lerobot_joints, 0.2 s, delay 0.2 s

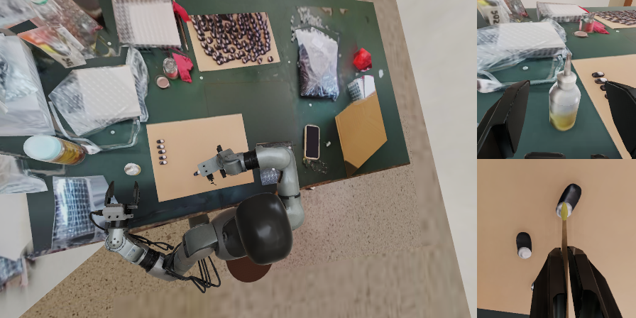R joints -120 -20 96 -5 73 64 28, 217 11 47, -1 -1 -100, 97 23 -1, 4. L joints 22 30 57 -15 -43 17 -55, 191 341 120, 97 -20 -14, -20 -98 2, 61. Camera 176 168 847, 5 -29 -95, -17 -95 28
{"right_j1.pos": -119.8, "right_j2.pos": -20.5, "right_j3.pos": 95.7, "right_j4.pos": -4.6, "right_j5.pos": 72.6, "right_j6.pos": 63.8, "right_j7.pos": 28.5, "right_grip.pos": 5, "left_j1.pos": 22.3, "left_j2.pos": 29.7, "left_j3.pos": 57.3, "left_j4.pos": -14.6, "left_j5.pos": -42.5, "left_j6.pos": 16.7, "left_j7.pos": -55.2, "left_grip.pos": 75}

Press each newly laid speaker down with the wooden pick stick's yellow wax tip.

{"right_j1.pos": -119.3, "right_j2.pos": -19.9, "right_j3.pos": 96.1, "right_j4.pos": -3.8, "right_j5.pos": 71.9, "right_j6.pos": 63.3, "right_j7.pos": 28.5, "right_grip.pos": 0, "left_j1.pos": 22.3, "left_j2.pos": 29.7, "left_j3.pos": 57.3, "left_j4.pos": -14.6, "left_j5.pos": -42.5, "left_j6.pos": 16.7, "left_j7.pos": -55.2, "left_grip.pos": 75}
